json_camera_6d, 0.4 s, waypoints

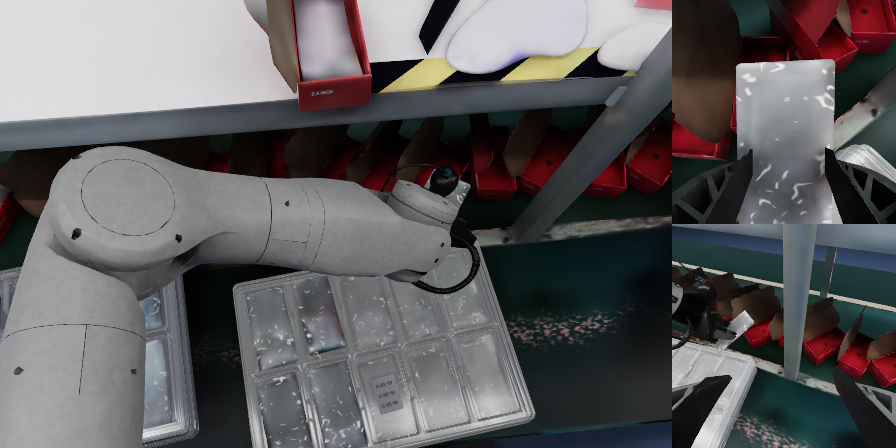R 418 44 552, -39 -42 82, 89 -41 21, 82. L 156 -18 836, 28 -10 96, 86 46 -21, 50. Camera 877, 0 -40 -92
{"right": {"position": [0.418, 0.044, 0.552], "rotation": [-0.249, -0.812, -0.528, 0.887, -0.411, 0.213], "gripper": 0.082}, "left": {"position": [0.156, -0.018, 0.836], "rotation": [0.422, -0.881, -0.212, 0.862, 0.463, -0.205], "gripper": 0.050}}

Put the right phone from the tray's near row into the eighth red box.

{"right": {"position": [0.418, 0.044, 0.552], "rotation": [-0.249, -0.812, -0.528, 0.887, -0.411, 0.213], "gripper": 0.082}, "left": {"position": [0.169, -0.057, 0.864], "rotation": [0.434, -0.874, -0.220, 0.856, 0.476, -0.203], "gripper": 0.007}}
